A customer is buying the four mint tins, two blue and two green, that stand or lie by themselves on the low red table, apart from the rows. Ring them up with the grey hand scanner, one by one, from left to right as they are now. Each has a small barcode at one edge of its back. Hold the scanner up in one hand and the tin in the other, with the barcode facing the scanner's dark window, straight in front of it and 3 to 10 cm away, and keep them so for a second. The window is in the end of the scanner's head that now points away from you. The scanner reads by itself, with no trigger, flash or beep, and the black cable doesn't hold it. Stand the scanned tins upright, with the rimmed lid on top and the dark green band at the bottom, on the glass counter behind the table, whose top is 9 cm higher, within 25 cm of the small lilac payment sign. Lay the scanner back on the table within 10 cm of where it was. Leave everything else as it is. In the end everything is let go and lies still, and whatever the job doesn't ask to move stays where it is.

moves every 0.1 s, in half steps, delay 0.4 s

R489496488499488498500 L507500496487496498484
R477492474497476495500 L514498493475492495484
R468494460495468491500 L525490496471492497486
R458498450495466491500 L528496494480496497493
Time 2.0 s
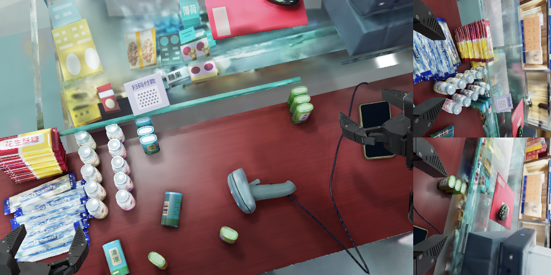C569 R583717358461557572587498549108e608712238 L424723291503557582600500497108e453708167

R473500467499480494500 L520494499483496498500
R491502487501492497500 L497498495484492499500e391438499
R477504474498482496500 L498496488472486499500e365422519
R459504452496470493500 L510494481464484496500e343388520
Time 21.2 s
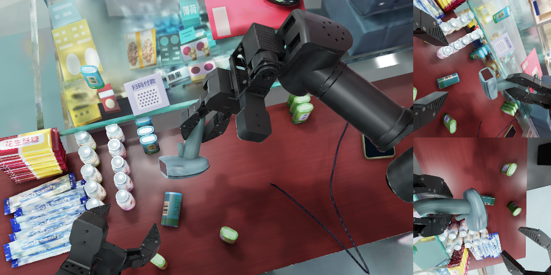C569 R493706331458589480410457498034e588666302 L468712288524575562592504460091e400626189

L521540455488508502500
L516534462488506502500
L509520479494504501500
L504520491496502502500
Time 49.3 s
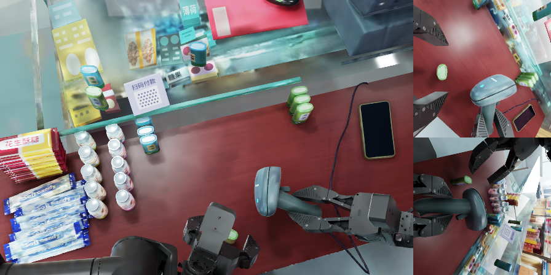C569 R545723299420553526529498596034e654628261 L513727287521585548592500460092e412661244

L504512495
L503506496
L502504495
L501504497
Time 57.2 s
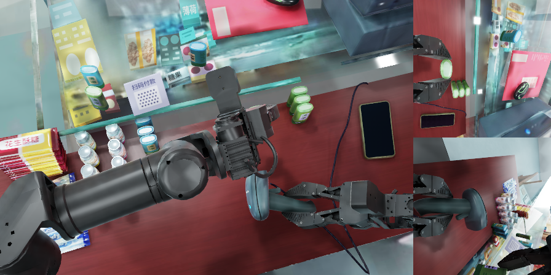C569 R542726300423563512514498599034e654633261 L527707345521583552594468514039e436657267

R484524525499482489490 L447500550502520517490
R482518525501486493490 L448500548503516514490e514482509
R483522523501488493490 L447504546503514514490e519486510
R489534517500486491490 L450510547501518515490
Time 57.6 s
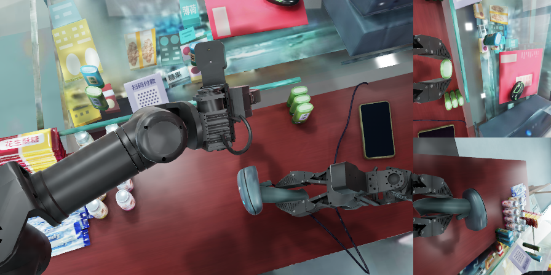C569 R540732306429571500499499600034e653653261 L517706355519585550598479499039e436649268

R489530513498488492490 L453508543501516515490
R490524507498494496490 L454512538502512512490
R492520506 L460522532501510511490
R496520502 L464524526500508509490
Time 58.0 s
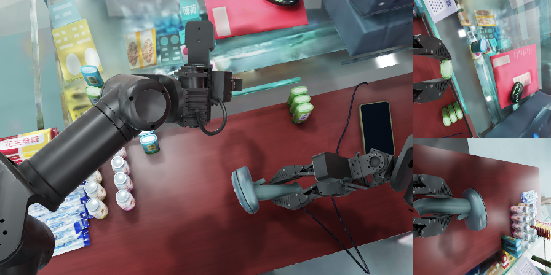C569 R538737309434575494489499599034e649667262 L508707363517585549598489486039e439645270

R496516502 L473518521499508507490
R497512499 L481512515500504504490
R496510497 L488512511
R497508499 L492516506
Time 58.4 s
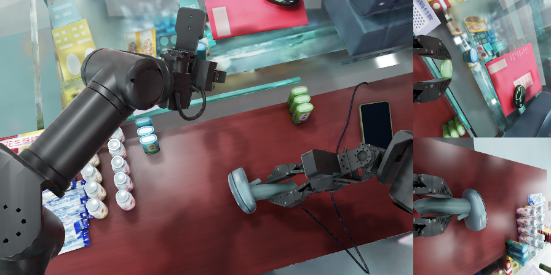C569 R537742311437577491485500599034e645672264 L500710371515586548597497476039e444641272

R497508499 L495520503
R497506499 L496518502
R496506497 L496516502
R498508496 L496516502
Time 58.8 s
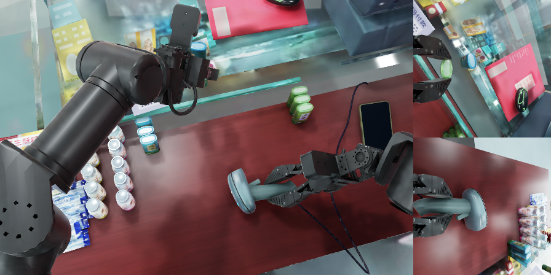C569 R537745311437577491485500599034e645674264 L497713374514586548596500473039e446641273

R499508498 L496516502
R499508498 L498512501
R501506497 L500506500
R501504497
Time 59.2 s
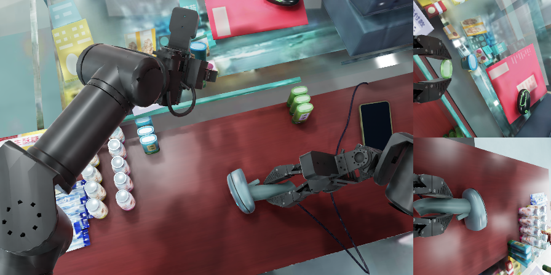C569 R537745311436577491485499599034e644674264 L496715374514586548596500473039e446642273

R501504497
R501504497
R501504497
R501504497
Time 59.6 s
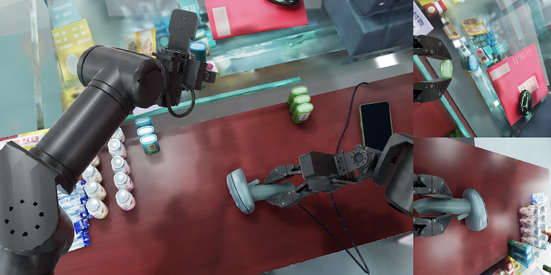C569 R537746311436577491485499599034e644674264 L496717374514587548596500473039e446643273

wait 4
R499500498500500500534 L499502498500500500521
R499500498500500500534 L499502498500500500521
R498498501500500500530 L499502498498502501519
R497496504501500502515 L496496502501500502509
R497496504 L499494503
R500498504 L503496501
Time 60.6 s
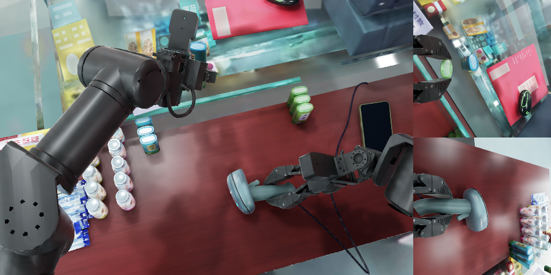C569 R537747310437577490485500599052e644675264 L496718374514587548596499473051e446643273

hold
hold
R505482502 L500474491
R513464502 L498452483
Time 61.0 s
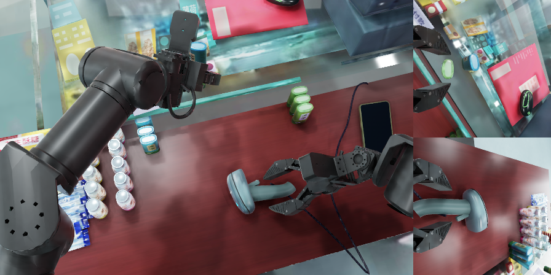C569 R536747311436576490485500599066e644675264 L496717374513587548596500473059e446643273

R522442504 L492418477
R529430503 L490398472
R532424506 L490386472
R532426506 L490388469e475466484
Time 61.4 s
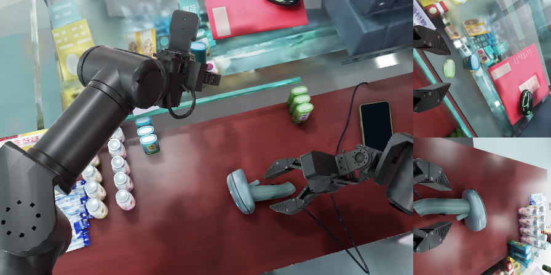C569 R537744311436576490485500599066e645673264 L496715373513587548596500473059e445641272

R520456503 L495434482e486488491
R507486501 L503476496
hold
hold
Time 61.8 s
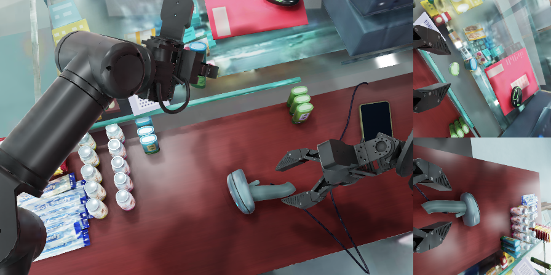C569 R542730312436576490485500599066e650663264 L494695366513587548596501473059e439634269

hold
hold
hold
hold
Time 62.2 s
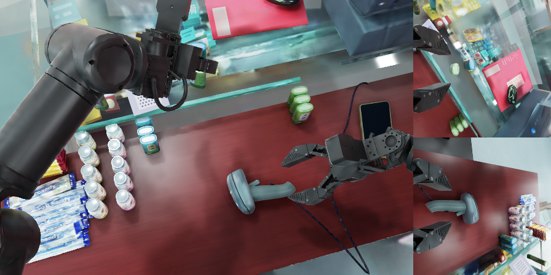C569 R544726312436576491485500599066e651658263 L494689365513586548596500473059e438632268

hold
hold
hold
hold
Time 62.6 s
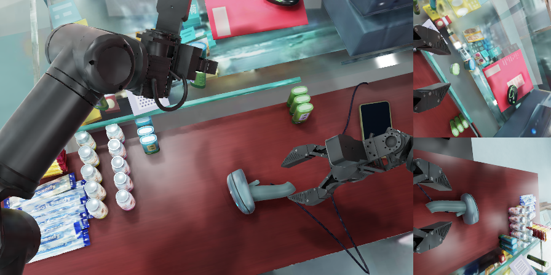C569 R544726312436576491485500599066e651658263 L494690365513586548596500473059e438632268

hold
hold
hold
hold
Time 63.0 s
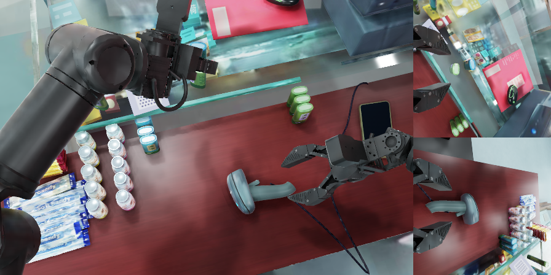C569 R544726312436576491485500599066e651658263 L494690365513587548596500473059e438632268

hold
hold
hold
hold
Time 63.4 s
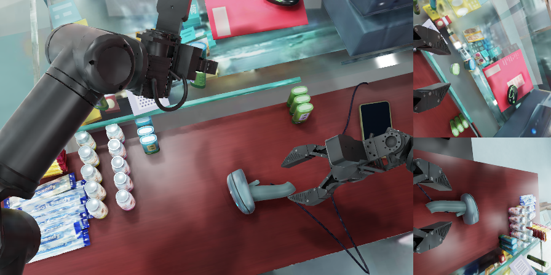C569 R544726312436576491485500599066e651658263 L494690365513587548596500473059e438632268

done
